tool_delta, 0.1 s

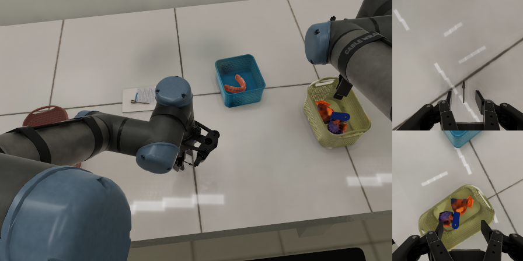R 357 706 572, 0 100 0, 40 0 92, 73. L -66 839 430, 1 100 0, -49 1 -87, 48. Camera 855, -3 85 53, 100 4 0

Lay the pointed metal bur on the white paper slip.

R500500500500500500501 L500500502500500500499
